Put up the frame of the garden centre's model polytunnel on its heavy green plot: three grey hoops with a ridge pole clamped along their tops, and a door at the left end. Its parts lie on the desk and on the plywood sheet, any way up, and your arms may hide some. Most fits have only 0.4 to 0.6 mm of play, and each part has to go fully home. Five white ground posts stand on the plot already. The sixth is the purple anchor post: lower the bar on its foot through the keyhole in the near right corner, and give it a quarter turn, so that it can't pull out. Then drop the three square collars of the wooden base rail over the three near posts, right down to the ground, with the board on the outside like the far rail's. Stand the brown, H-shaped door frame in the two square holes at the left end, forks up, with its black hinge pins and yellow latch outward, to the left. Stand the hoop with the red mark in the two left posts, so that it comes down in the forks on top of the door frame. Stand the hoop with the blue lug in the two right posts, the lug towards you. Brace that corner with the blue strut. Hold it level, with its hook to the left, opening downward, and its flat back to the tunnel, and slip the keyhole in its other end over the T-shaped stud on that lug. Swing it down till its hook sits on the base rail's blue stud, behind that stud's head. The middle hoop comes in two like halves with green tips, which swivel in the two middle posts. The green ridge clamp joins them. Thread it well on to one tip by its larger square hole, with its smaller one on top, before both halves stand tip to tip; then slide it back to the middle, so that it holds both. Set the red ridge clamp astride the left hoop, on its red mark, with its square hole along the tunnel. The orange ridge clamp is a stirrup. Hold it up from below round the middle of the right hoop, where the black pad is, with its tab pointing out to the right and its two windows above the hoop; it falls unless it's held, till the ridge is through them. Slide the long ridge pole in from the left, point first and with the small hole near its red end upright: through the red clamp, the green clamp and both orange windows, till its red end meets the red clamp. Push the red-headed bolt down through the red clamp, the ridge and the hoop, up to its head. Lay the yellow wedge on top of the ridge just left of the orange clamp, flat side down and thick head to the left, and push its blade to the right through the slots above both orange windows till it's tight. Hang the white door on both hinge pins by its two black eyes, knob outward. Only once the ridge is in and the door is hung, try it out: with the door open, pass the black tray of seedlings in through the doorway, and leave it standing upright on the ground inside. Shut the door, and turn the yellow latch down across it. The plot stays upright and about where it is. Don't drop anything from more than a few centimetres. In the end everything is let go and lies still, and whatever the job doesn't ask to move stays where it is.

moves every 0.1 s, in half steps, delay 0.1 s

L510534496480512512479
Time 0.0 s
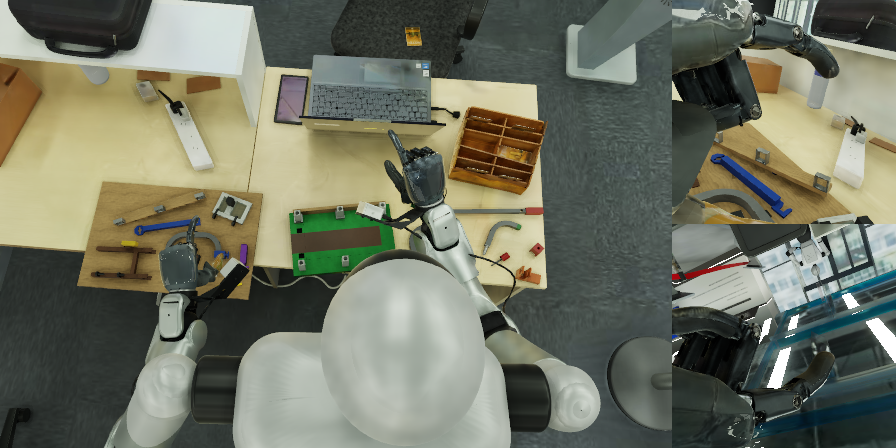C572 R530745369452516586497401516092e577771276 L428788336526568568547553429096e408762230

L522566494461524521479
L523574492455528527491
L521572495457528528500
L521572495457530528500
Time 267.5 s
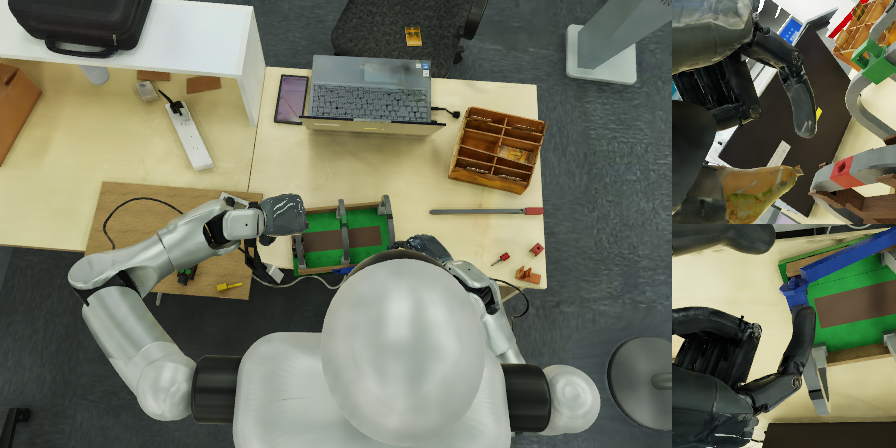C572 R538789320447585496474488596040e594777243 L475785345498586551403510479024e394736297

R629500500501520498500 L450492485494472483500
R629500501500520500500 L450494485494472483500
R629504501500522500500 L452494485494470483500
R630506502500522500500 L452496485494470483500e468496446
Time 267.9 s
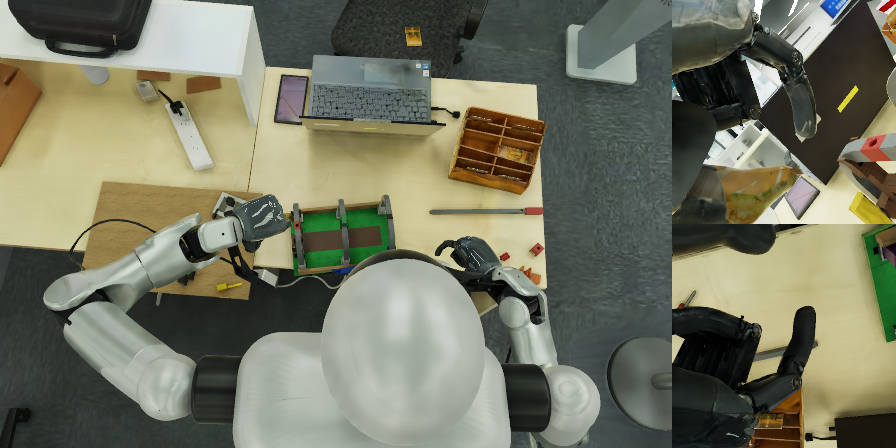C572 R564789320447585504488488598040e606773235 L466782343500588548411522459024e386735288

R629512501500522500500 L452500485493472484500e471496448
R630518504498524499500 L454504482493472484500
R626524503498526499500 L454504482494472483500
R625526504500528500500 L453506483494472483500
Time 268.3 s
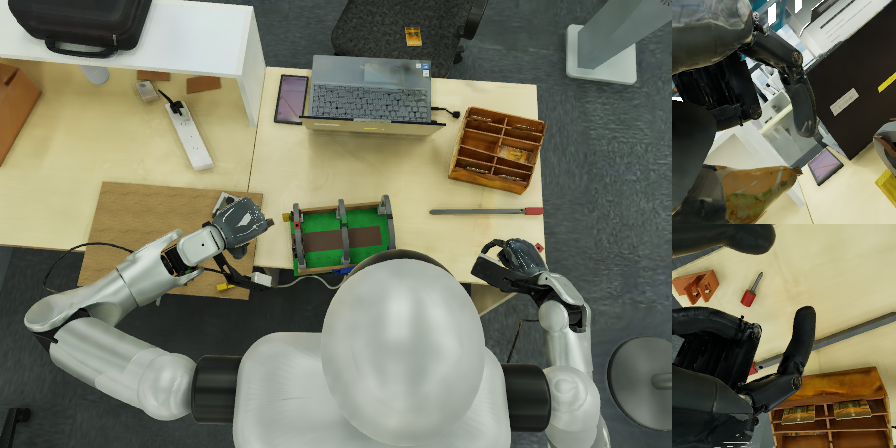C572 R589791321448584513504487599039e614769229 L458781341503589545425532442024e380734278

R622538507499530502500 L452508485494472483500
R620546511499532502500 L455508484494472483500
R611558514500536500500 L455512484493472484500
R605568518502538501500 L455512484493472484500
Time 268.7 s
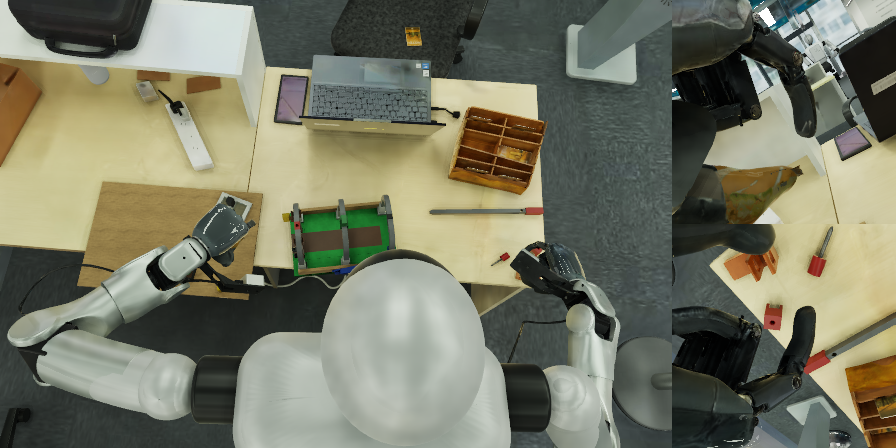C572 R614799323451584525526487596039e616768228 L449781339506590543443539427024e376731271

R581576519501538503500 L455514484494472483500
R567580520501538503500 L455516484494472483500
R543576521501532503500 L455518484494470483500
R529574520501528503500 L455518484494470483500
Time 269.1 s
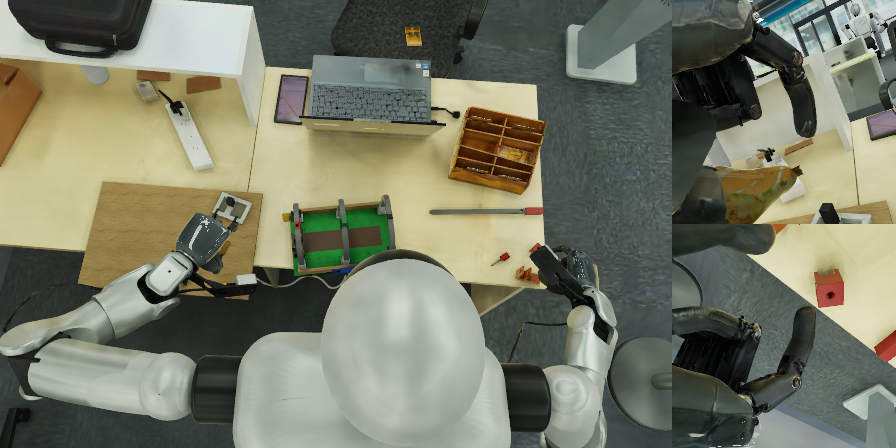C572 R630815327459583538550486585039e612771234 L441783337510590542465543417024e374728266

R512542513501514503500 L472514489495484491500
R500514504 L489508496
hold
hold
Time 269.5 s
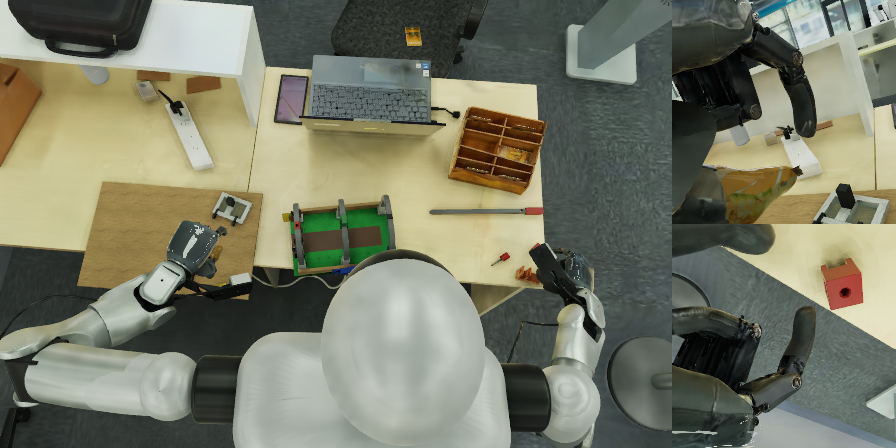C572 R632822329462582542558486580039e609773239 L436785335511591541476542413024e373727264

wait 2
R503496519502500501500
R505496532
R503494536504500501500
R502498529
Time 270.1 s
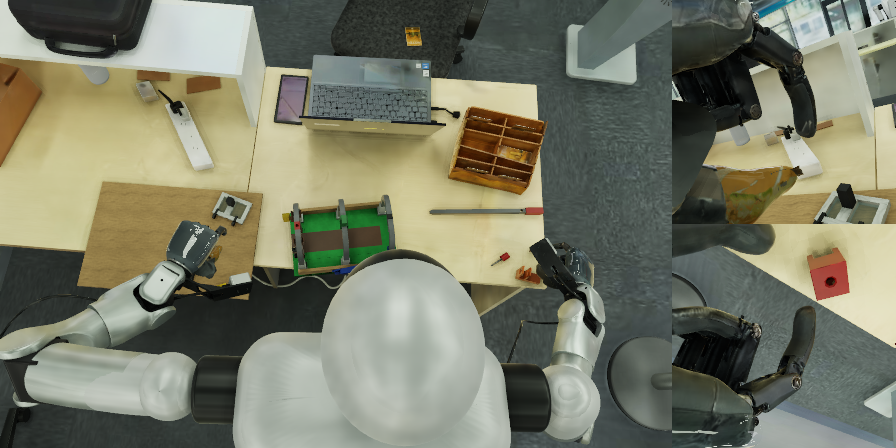C572 R633822333461582543558486580039e610773242 L436785335511591541476542413025e373727264

R499502523502502501500
R501502520
R499504514502500501500
R496506509
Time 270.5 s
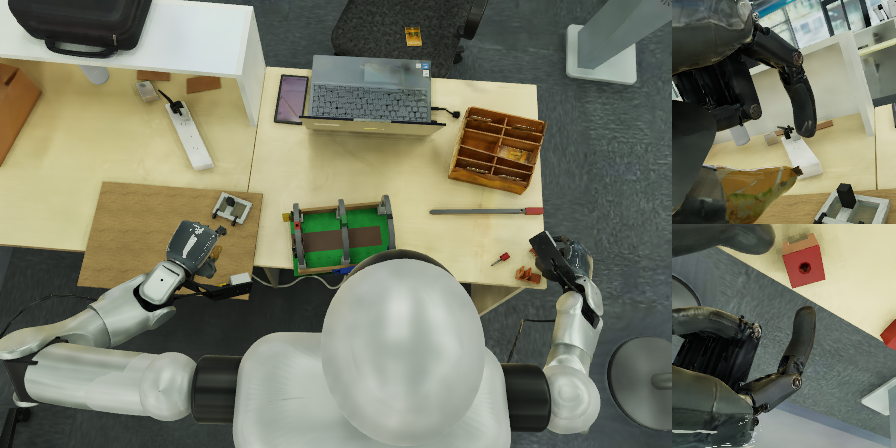C572 R633822337461581544559485580039e610773246 L436785335511591541476542413025e373727264

R494510509
R493512508
R493508506
R497504503
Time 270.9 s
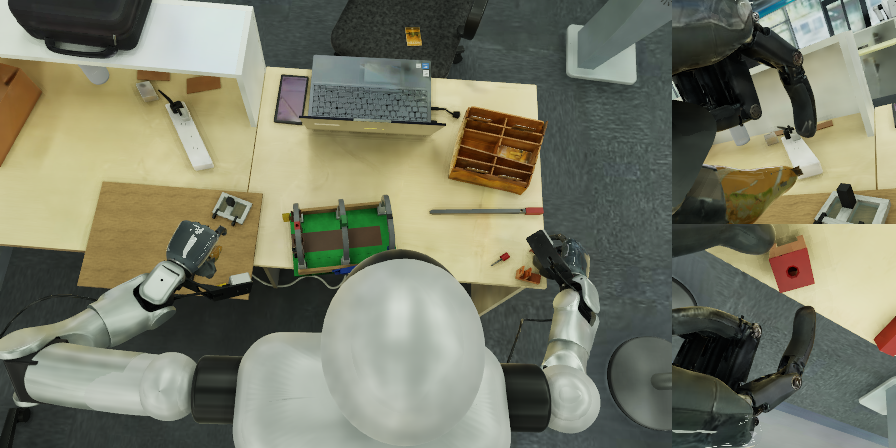C572 R632824339461581544559485580039e610773248 L436785335511591541476542413025e373727264

hold
hold
hold
R497504501
R496508505
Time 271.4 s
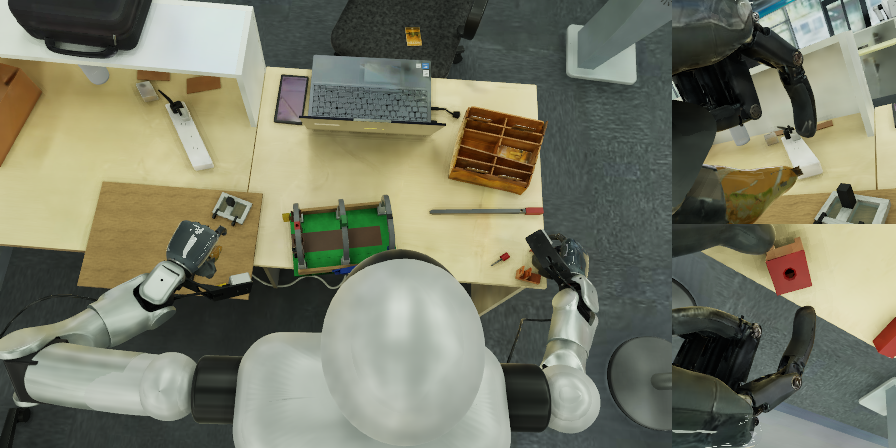C572 R632824339461581544559485580039e609773249 L436785335511591541476542413025e373727264

R495510507
R495510507
R497506503
hold
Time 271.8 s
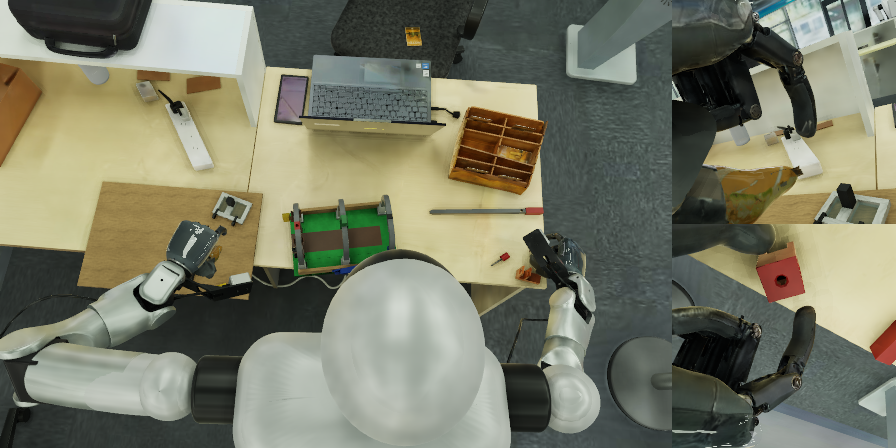C572 R631826340461581544559485580039e609774250 L436785335511591541476542413025e373727264

hold
hold
R500500500501500498486
R500500500501500498486
R498500499500500500495
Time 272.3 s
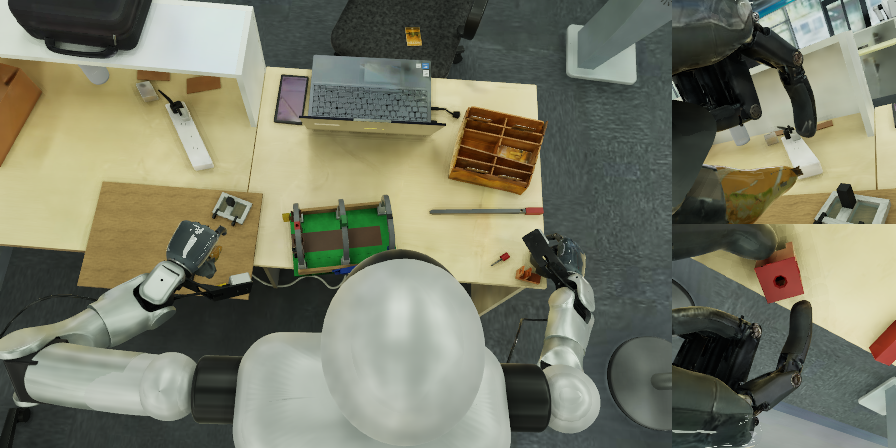C572 R631826340461581544559484580029e609774250 L436785335511591541476542413025e373727264

hold
hold
hold
hold
R500500500500500500476
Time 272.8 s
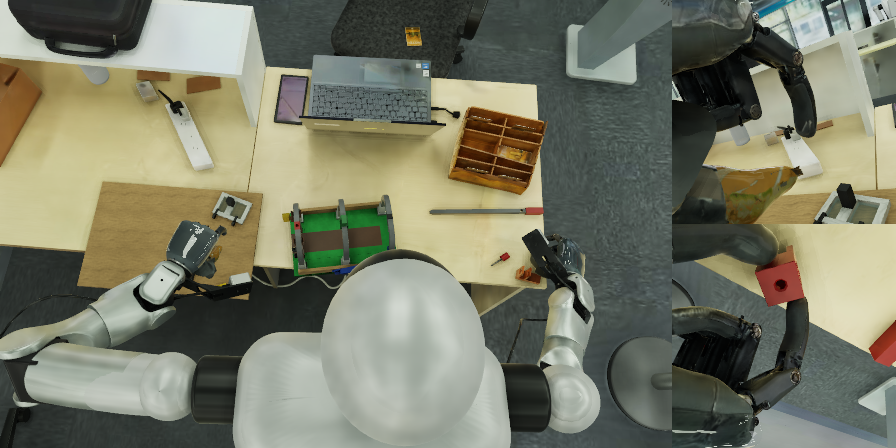C572 R631826340461581544558484580025e609774250 L436785335511591541476542413025e373727264

R500500500500500500476
R500500500500500500483
R500500500500500500483
R500500500500500500483
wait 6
R496474500 L506502500491498486529
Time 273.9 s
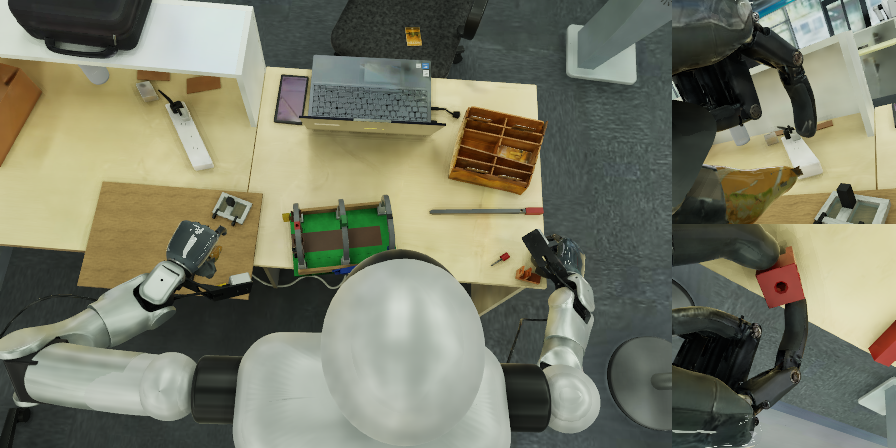C572 R631826340461581544558484580021e609774250 L436785335511591541476542413025e373727264

R491450501 L510504502482498474529
R452432502502492501490 L514504503480498468518
R416428501502484501490 L516504504480498468506
R394428501502482501490 L517502507480498468500
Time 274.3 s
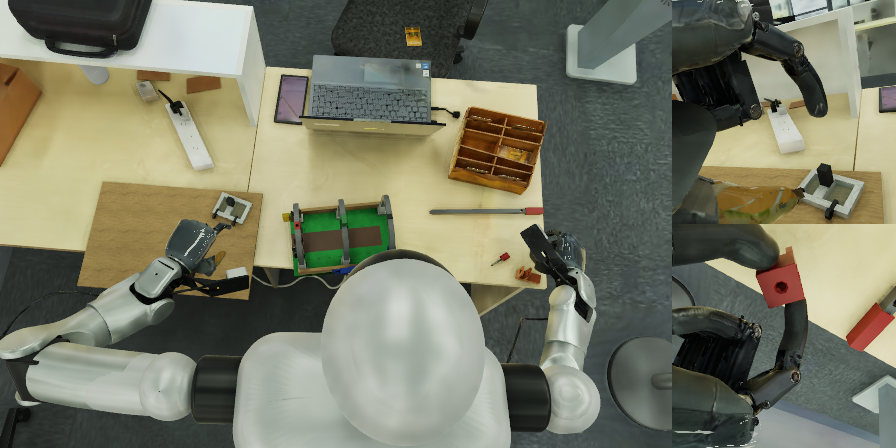C572 R624816341460581543556484582021e607774245 L438786335527592529484534407051e374728264

R392430502502482501490 L517502507481500467500
R389432503502480501490 L517502507479500466500e510526496
R391434504502480501490 L516504504478498468500e511528494
R389438503502482501490 L519510497477498467500
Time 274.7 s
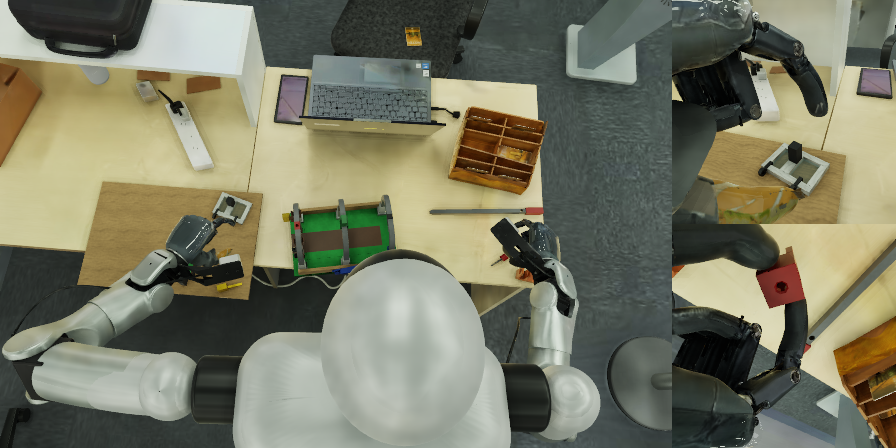C572 R602802341454580538544484588021e602775241 L440786337548586516492523403052e375732265

R386440504502482501490 L518510498478498468500
R384442506502480501490 L516506504480498468500
R385444508502480501490 L517506505478498468500
R383448507502480501490 L517504505478498468500
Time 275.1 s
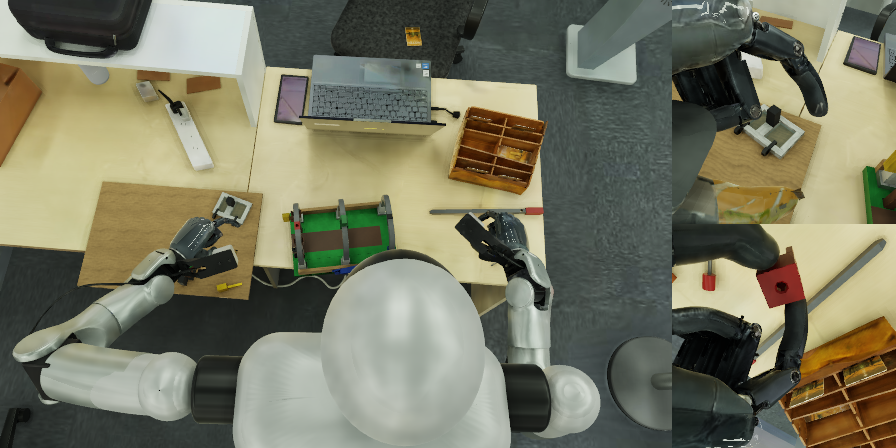C572 R579791342449580531532484593021e594777243 L443788337567574503497507400052e378736265

R380452509502478501490e430504535 L517504505479498466500
R379458508502478501490e421502536 L517504505479498466500
R374458508503480503490 L518506503478498468500
R374468508502480501490 L518504503480498468500
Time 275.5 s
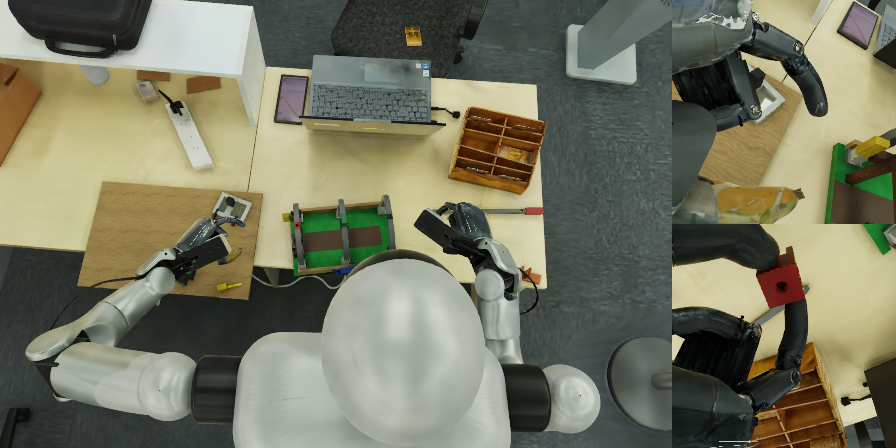C572 R555782343445580523518484597021e582777250 L446789337582556494498492400052e381741266

R372474507502478501490 L517504505480498468500
R373484506502478501490 L519504506478500468500
R373488506502478501490 L519504506479500466500
R372494507500478500490 L519504506479498466500e531538497
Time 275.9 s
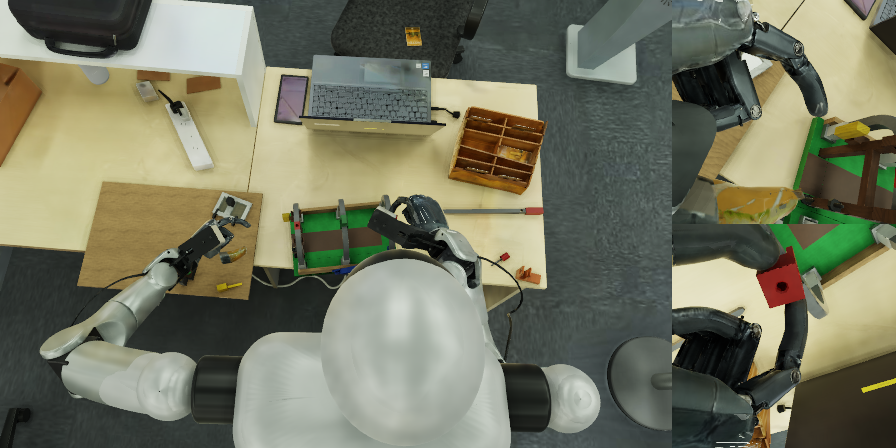C572 R529778344442580516503483598021e572776257 L449790338593534487495477403052e385746267

R370496507500478500490 L520506504478498468500e532538495
R370502507502478501490 L520510499477498467500
R372508507502478501490 L519510501478498468500
R375514506500478500490 L518506503478498468500
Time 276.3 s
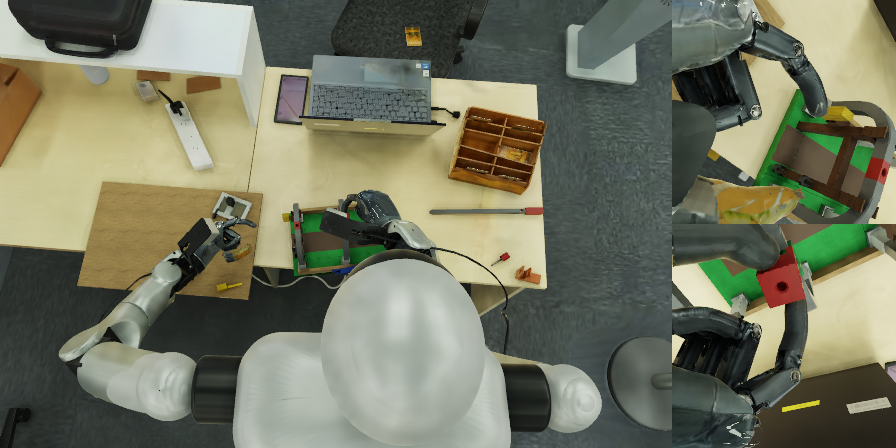C572 R503778345440580507488483598021e563771266 L451791338598510485490464407052e390752267

R373516506500478500490 L520504504479498466500
R403528507500482500490 L521506502479498466500e541536495
R436542509503488497490 L523506503478498468500e543536494
R470530505501494498490 L518508498487500480500
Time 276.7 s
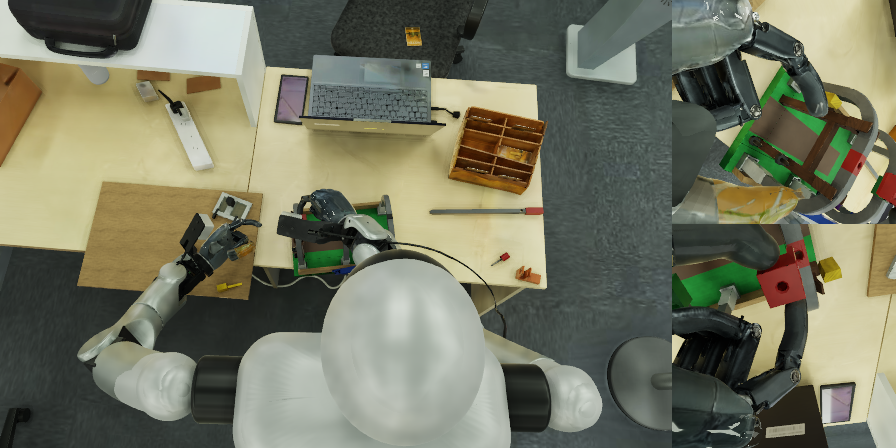C572 R481783345438579499475482595021e558765277 L454792340598484487481454413052e396757268

R493510502 L510504497496500494500
hold
hold
hold
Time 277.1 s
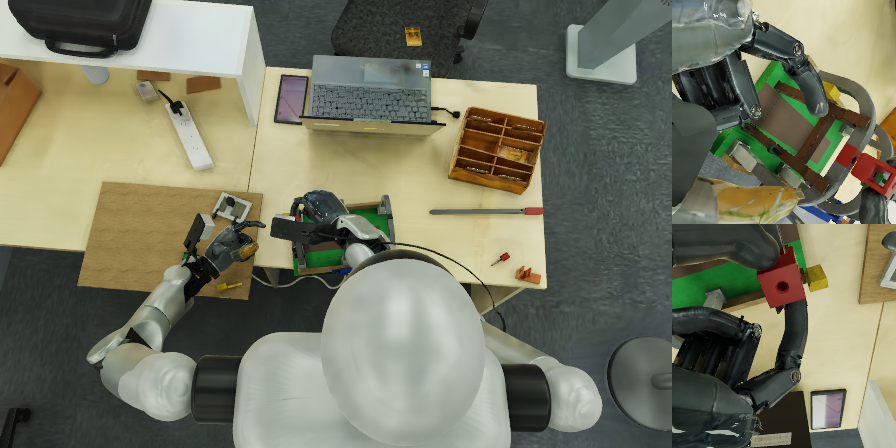C572 R478785346439579497473483595021e558763281 L456792339597478488479452415052e399759267

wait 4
R503504503502498501490
R505506504504496501490
R503504503
hold
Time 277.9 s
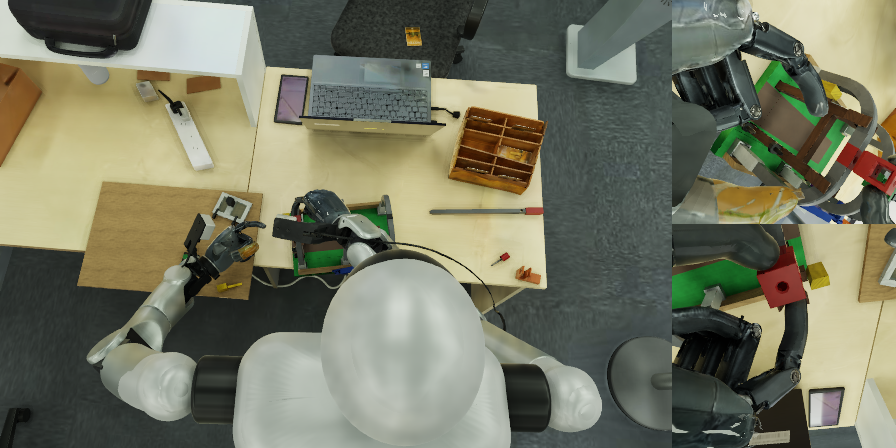C572 R479786346439579498472481594021e559763281 L456792339597478488479451415052e399759267

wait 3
R499500497
R497500497501500503490
R499500497
hold
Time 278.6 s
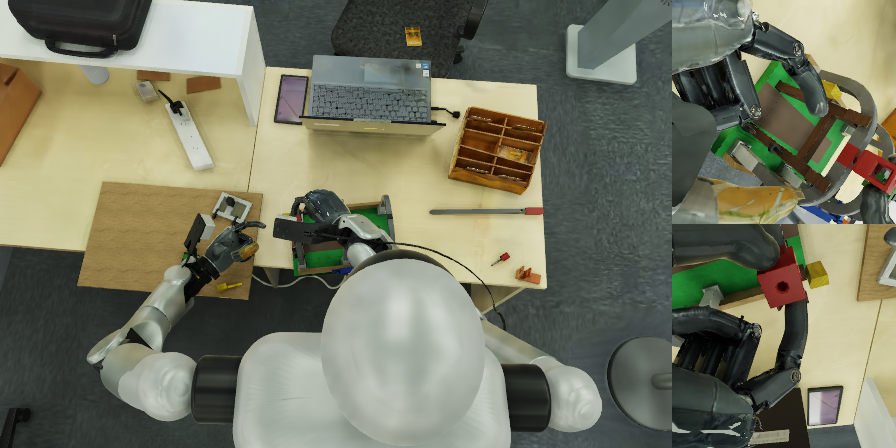C572 R479786346438578498472480594021e559764281 L456792339597478488479451415052e399759267

hold
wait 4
R500504500
R500506500
R500508500
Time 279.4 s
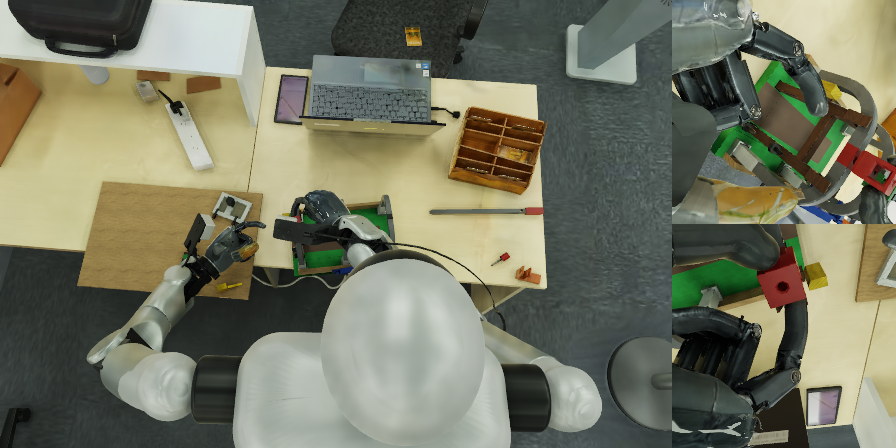C572 R478786346438578498472480594021e559764281 L456792339597478488479451415052e399759267

R500510500
R500510500e514496514
R500508500e515496517
R503512503
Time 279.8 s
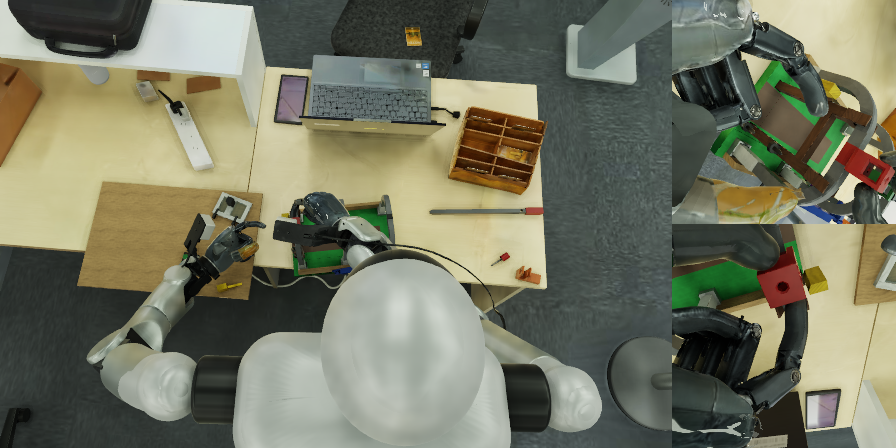C572 R478787346437578498472480594021e560764282 L456792339597478488479451415052e399759267

R502512501
R500500500
R500500500500500500490
hold
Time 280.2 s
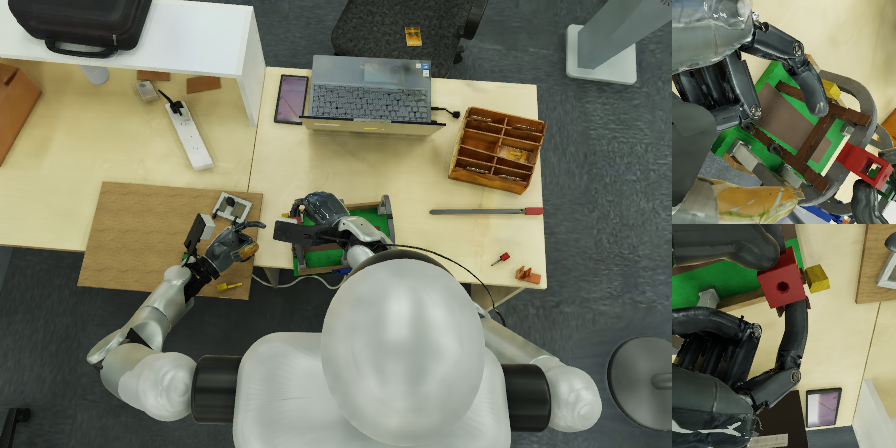C572 R478788346437578499472479594021e561763283 L456792339597478488479451415052e399759267

hold
hold
hold
R502508501
R502512501497500497490
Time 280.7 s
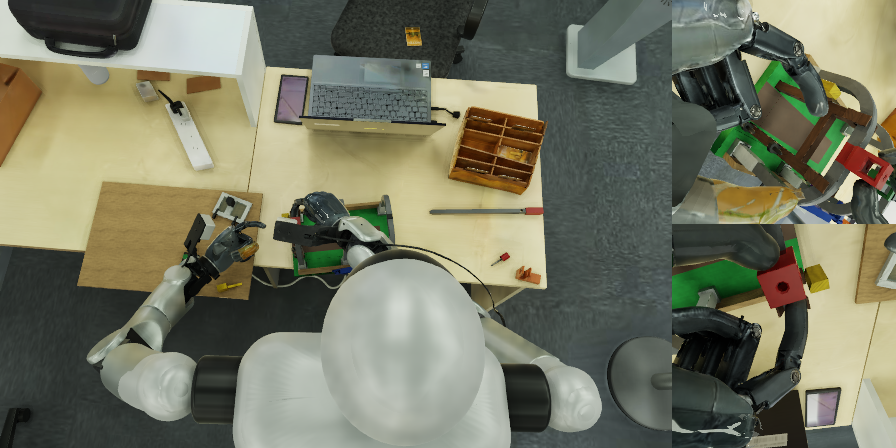C572 R478788346437578499472479594021e561763283 L456792339597478488479451415052e399759267

R500500500500500500490
hold
hold
hold
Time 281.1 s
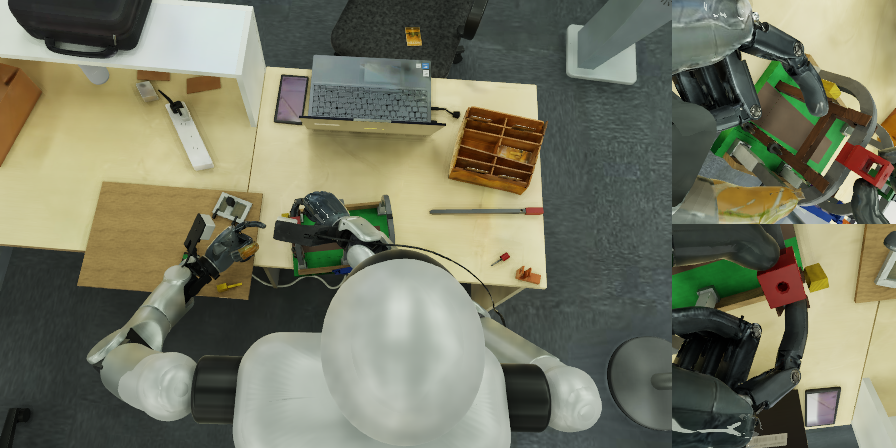C572 R478788346437578499472479594021e561763283 L456792339597478488479451415052e399759267

hold
R503494499
R503488499
R500488500
R499494502
